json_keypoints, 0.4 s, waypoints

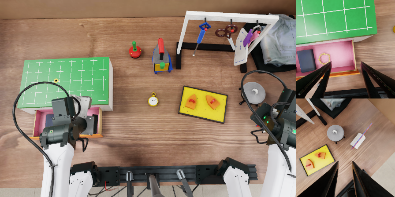R 185 -363 209, 36 -35 -87, -69 -72 0, 30. L 207 265 118, 39 -4 -92, -10 -99 0, 67. Camera 25 35 903, 32 0 -95, -2 -100 0
{"right": {"points": [141.9, -321.8, 313.3, 202.5, -345.2, 209.4, 168.0, -381.3, 209.4]}, "left": {"points": [159.9, 269.5, 228.4, 202.2, 221.4, 117.9, 211.2, 307.9, 118.0]}}

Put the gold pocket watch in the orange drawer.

{"right": {"points": [142.0, -321.8, 313.4, 202.5, -345.4, 209.5, 168.2, -381.2, 209.5]}, "left": {"points": [169.3, 191.6, 214.4, 209.6, 145.0, 102.5, 214.8, 232.4, 102.2]}}
